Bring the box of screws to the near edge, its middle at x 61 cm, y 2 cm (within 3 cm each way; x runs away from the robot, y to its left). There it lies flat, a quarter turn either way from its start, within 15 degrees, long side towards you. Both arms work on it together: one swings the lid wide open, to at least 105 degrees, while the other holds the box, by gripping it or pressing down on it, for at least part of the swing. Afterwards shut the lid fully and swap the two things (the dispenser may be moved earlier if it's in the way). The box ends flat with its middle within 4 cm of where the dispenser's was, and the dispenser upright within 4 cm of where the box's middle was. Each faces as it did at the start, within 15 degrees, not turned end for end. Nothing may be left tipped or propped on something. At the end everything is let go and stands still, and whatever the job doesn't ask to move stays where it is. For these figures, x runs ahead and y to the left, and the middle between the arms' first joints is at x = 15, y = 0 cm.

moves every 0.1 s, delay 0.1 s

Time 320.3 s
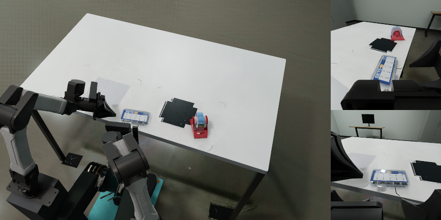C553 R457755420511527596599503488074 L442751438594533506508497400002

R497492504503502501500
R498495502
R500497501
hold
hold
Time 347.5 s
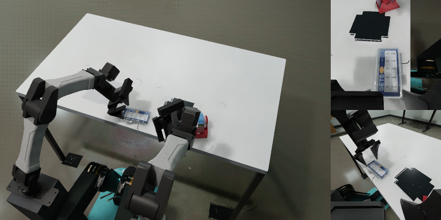C553 R495731407453550573586508550071 L454754446564576487478502403074

L499512497496501501500
L499511497497501501500
L499511497497501501500
L499511497
L499511497
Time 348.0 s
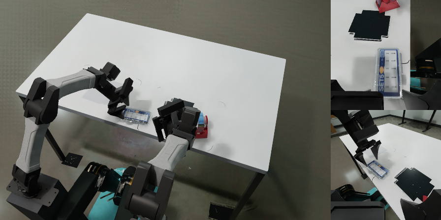C553 R495731407453550573586508550071 L454755446564576486478500403074

L499511497
L498510498
L497510499
L497510499
L497509499
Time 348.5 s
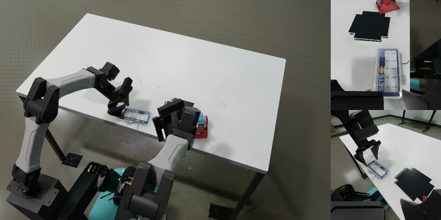C553 R495731407453550573586508550071 L454755446565574484478499402074

L497509499
L497509499
L497509499
L497509499
L497509499
L497509499
L498503499
L499496499
L499484499
L500471500
L500461500
L502453501
L501462500503500500500
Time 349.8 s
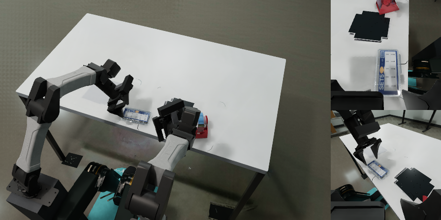C553 R495731407453550573586508550071 L454749447563576483478496403074

L499473498
L498481496
L499482498
L501482500504500498500
L502482501504500498500
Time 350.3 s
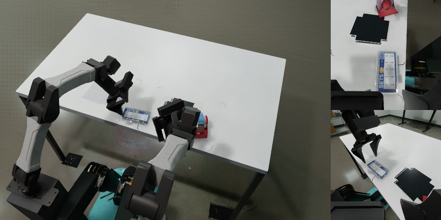C553 R495731407453550573586508550071 L454747446561577481478494403074

L502482502504500497500
L502483502504500498500
L501488502503500498500
L501495502
hold
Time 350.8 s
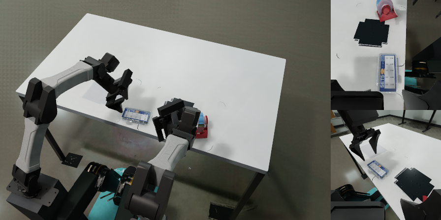C553 R495731407453550573586508550071 L454742446563576484478498403074

L501503501
L501503501
L500503501
L501503501
L501503501
L500503501
L500503501
L500503501
L500503500
L500503500
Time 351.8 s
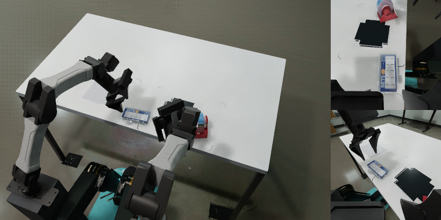C553 R495731407453550573586508550071 L454742446563576485478499403074

L496504497506501499500
L493506493512503497500
L489507489519504496500
L492498493525506493500
L501494504524505492500
L508494512520504493500
